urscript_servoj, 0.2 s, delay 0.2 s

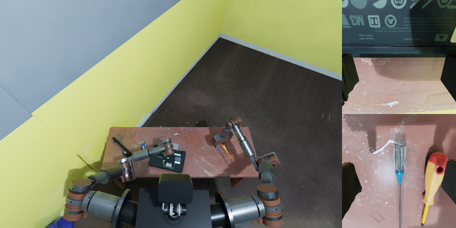R joints -54 58 70 -83 41 108 3, 508 -362 60, -1 0 -100, 41 -91 0, 72. L joints -123 -103 150 -77 -9 94 117, 468 28 44, 26 -6 -96, 20 98 0, 71. Camera -129 12 1384, 57 1 -82, 3 -100 1
servoj([-0.9458, 1.0193, 1.2198, -1.4565, 0.7207, 1.8925, 0.0512]) # right
rq_move(0) # right
servoj([-2.1431, -1.7914, 2.6176, -1.3366, -0.1611, 1.6440, 2.0506]) # left
rq_move(2) # left

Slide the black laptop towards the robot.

rq_move(1) # right
servoj([-2.1137, -1.7870, 2.6281, -1.3981, -0.1689, 1.6938, 2.0362]) # left
rq_move(0) # left
